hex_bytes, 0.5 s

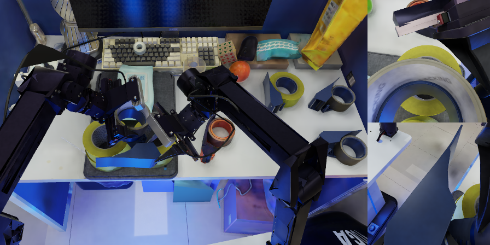R -34 646 303, -71 53 -46, -60 -11 79, 41. L -91 626 380, 64 75 17, 20 5 -98, 86. Camera 858, 5 86 51, 100 -6 0

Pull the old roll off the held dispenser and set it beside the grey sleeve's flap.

7DF7E58108227FA836FFF8D57F476B80881682A7AF
